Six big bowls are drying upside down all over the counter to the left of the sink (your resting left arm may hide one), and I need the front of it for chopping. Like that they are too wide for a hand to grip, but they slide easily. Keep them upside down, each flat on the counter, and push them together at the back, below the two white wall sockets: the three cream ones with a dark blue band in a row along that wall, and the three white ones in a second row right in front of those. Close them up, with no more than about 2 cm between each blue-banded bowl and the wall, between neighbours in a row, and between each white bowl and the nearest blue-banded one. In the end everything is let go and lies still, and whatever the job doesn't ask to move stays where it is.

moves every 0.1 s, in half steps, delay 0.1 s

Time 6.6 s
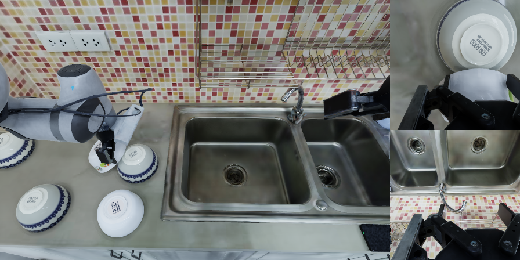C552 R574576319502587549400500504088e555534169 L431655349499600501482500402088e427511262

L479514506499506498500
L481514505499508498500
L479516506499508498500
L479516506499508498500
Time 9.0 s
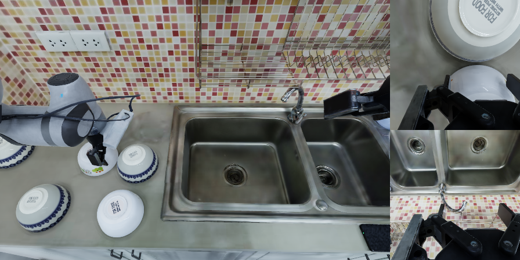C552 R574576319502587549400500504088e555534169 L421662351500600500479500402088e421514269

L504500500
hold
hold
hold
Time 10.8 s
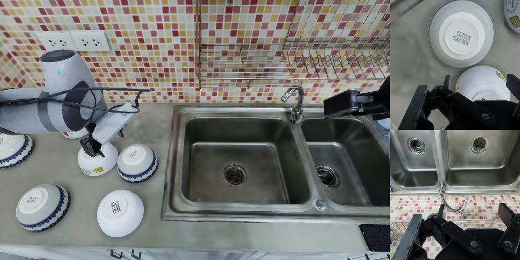C552 R574576319502587549400500504088e555534169 L429645348500600500445500416088e432509254

L539488423500572500500
L537490424503572501500
L536496426503572501500
L534498427504572500500
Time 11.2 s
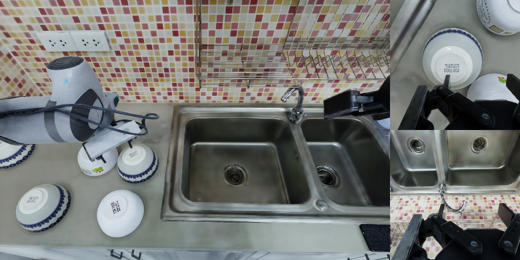C552 R574576319502587549400500504088e555534169 L435646340500600499417499444088e436507249

L533502429504572499500
L531502430504570499500
L525502437504562499500
L521502443504554499500
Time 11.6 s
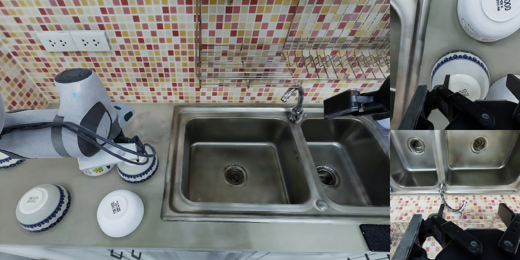C552 R574576319502587549400500504088e555534169 L441648333500600499402500480088e438507244

L514498454504540499500
L507496463504528499500
L502492471504514499500
L498492477504506499500
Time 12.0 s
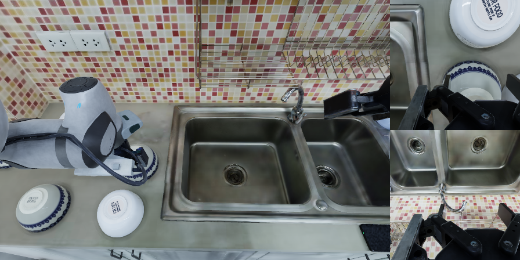C552 R574576319502587549400500504088e555534169 L444649328500600499400500502088e439507241

L497490482
L497490482
L497490482
L495490482
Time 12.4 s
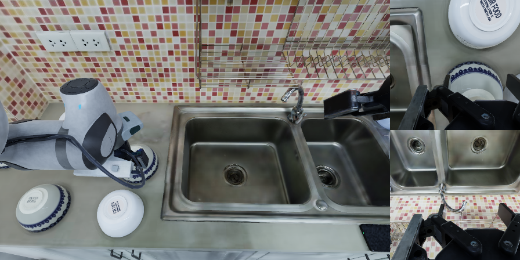C552 R574576319502587549400500504088e555534169 L444649328500600499400500504088e439507240

L496490484
L496490489
L498492494
L499496498
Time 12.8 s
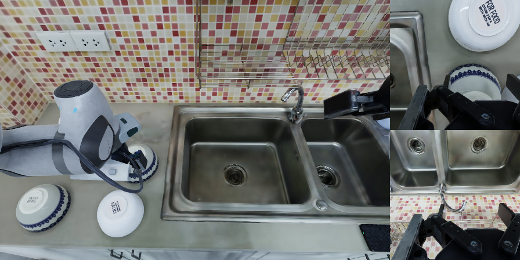C552 R574576319502587549400500504088e555534169 L444648326500600500400500504088e440507237

hold
L503504501
L503504503
L503504503
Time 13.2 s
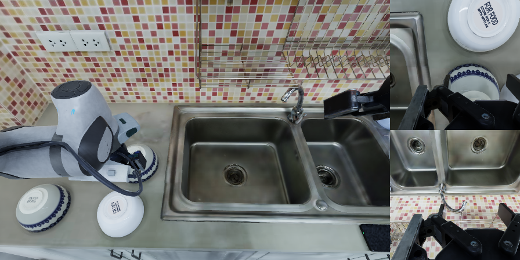C552 R574576319502587549400500504088e555534169 L443647325500600501400500503088e440507235

L503504503
L503504503
L503504503
L503504503
L503504503
L503504503
L503504503
L503504503
L501502504
L501500504
hold
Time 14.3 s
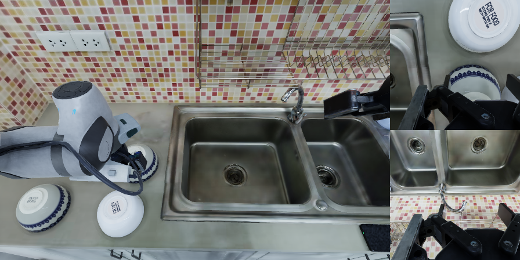C552 R574576319502587549400500504088e555534169 L444648325500600500400500503088e440507236

hold
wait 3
L497528499
L499558498
L497584499
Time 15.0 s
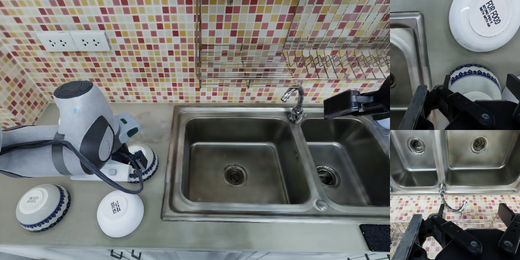C552 R574576319502587549400500504088e555534169 L444649326501600500400501504088e439507238

L494604496
L492612495
L492612497
L497582503
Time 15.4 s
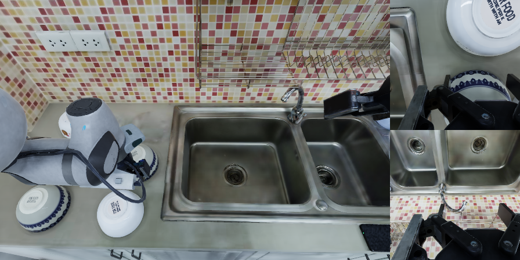C552 R574576319502587549400500504088e555534169 L444661326501600500400501505088e436508252

L499550513
L500520534501494502500
L499502552503492503500
L503496569503488503500
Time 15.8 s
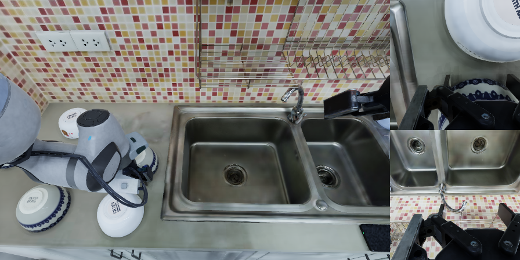C552 R574576319502587549400500504088e555534169 L445670327502600499400502504088e431512264

L511498577501484504500
L512502587500480504500
L514506593498476505500
L505508597497478503500
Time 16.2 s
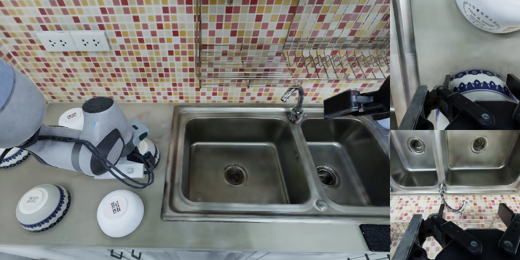C552 R574576319502587549400500504088e555534169 L446669339502600501400502496088e430514269

L497510598497480503500
L484510598500486504500
L475510597500490504500
L468508596500494504500
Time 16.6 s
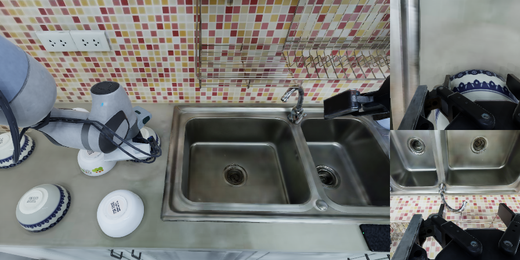C552 R574576319502587549400500504088e555534169 L446669353503600500401503488088e428518277

L466508595498496507500
L463506593498498507500
L461506594498500507500
L462506596500502506500
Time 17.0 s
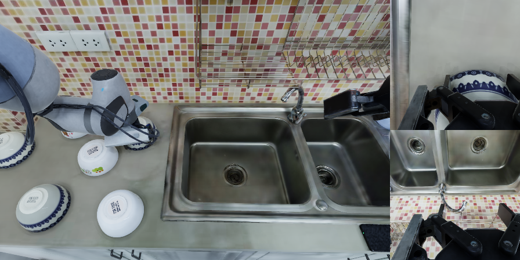C552 R574576319502587549400500504088e555534169 L442669366503600500401503484088e426523283

L461508594500504506500
L469508570500504506500
L471508563498504507500
L473506558498504507500
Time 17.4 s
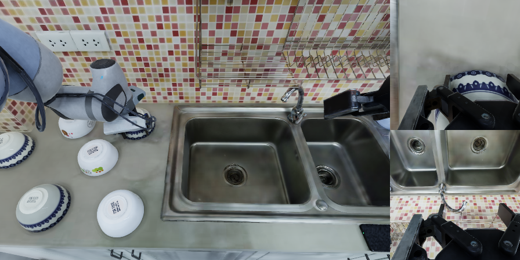C552 R574576319502587549400500504088e555534169 L438669378503600501401503484088e424528289

L474504555498506507500
L477504545498504507500
L479504540500504506500
L481504535500504506500
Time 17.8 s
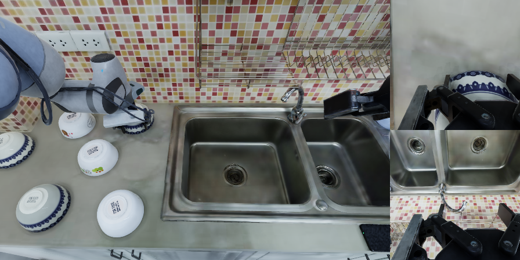C552 R574576319502587549400500504088e555534169 L436669385503600500401503484088e423531293

L482502531500504506500
L483502528498504507500
L484502525498504507500
L485502523498504507500
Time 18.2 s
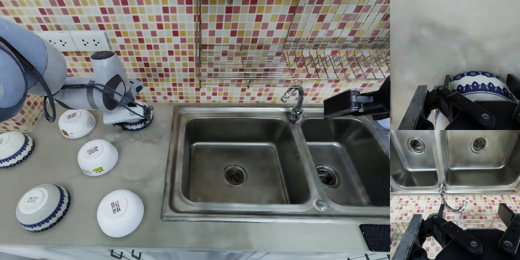C552 R574576319502587549400500504088e555534169 L435670389503600500401503484088e423534295

L485502523498504507500
L485502523501504508500
L486502518501504508500
L487502511501504508500
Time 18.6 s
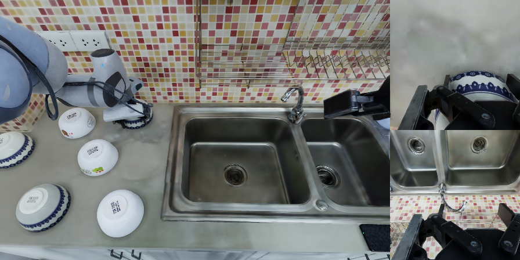C552 R574576319502587549400500504088e555534169 L434670392504600500401504484088e422535296

L488502507499504509500
L489502504499504509500
L489502504499504509500
L489502504499504509500
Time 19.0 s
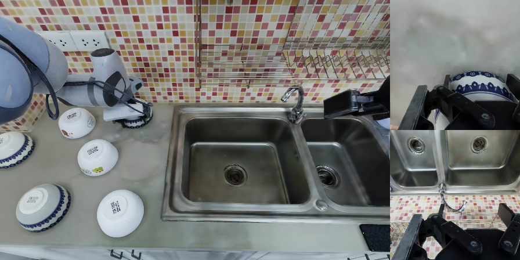C552 R574576319502587549400500504088e555534169 L434670392503600500401503484088e422536297

L491502504498502507500
L493502503
L496500501
hold
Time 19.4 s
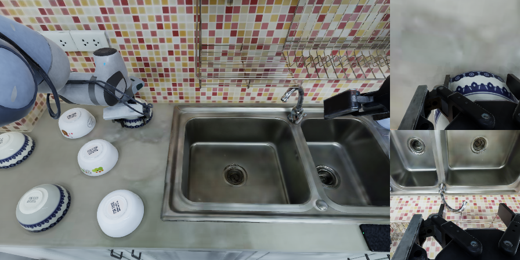C552 R574576319502587549400500504088e555534169 L433670393500600500401500487088e423536297

hold
hold
hold
L502470493
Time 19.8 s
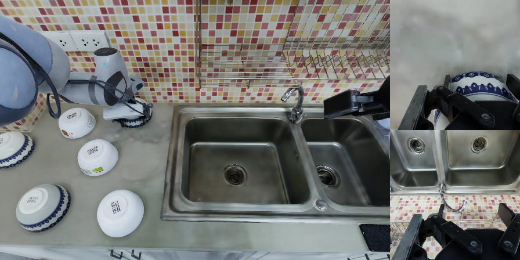C552 R574576319502587549400500504088e555534169 L433670393500600499401500486088e423536297

L502440489
L504398481
L507362474
L499350460501506497500
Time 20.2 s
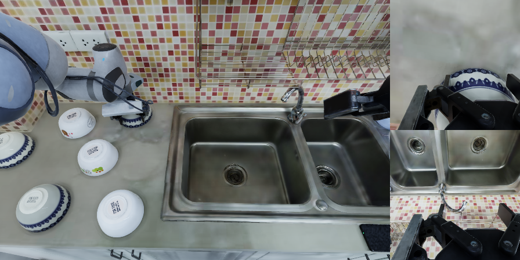C552 R574576319502587549400500504088e555534169 L432664393499600499401499486088e424534295

L492354445500510496500
L469392407499524492500
L445430373498540490500
L423466343498552490500
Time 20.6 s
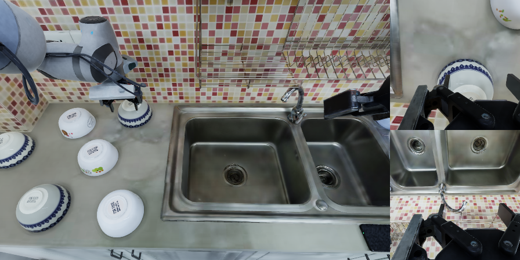C552 R574576319502587549400500504088e555534169 L429645390496600500400496492088e425524285

L409484325498558490500
L408490321501562491500
L408490321503564492500
L413498325506564493500
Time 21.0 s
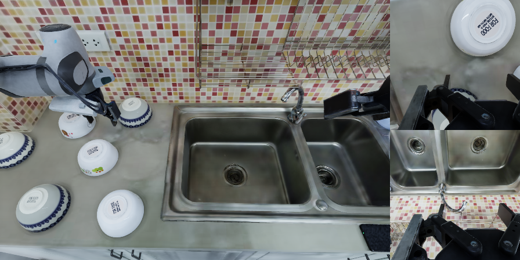C552 R574576319502587549400500504088e555534169 L413643370498600497402499520088e423516271

L415504329509562495500
L427514348509554495500
L436522368507546495500
L460520402507534497500
